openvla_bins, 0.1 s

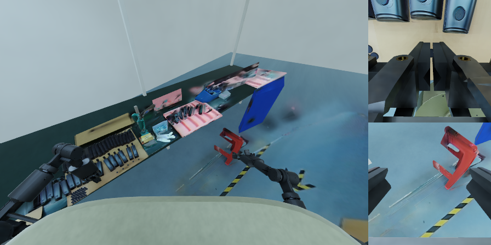R 408 227 885, -1 -4 100, 100 -3 1, 78. L -558 370 771, 0 73 68, 78 -42 46, 3. Base. Camera 820, 0 -73 -68

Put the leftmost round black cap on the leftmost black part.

128 128 128 128 128 128 255 141 111 130 130 129 128 0 128 128 128
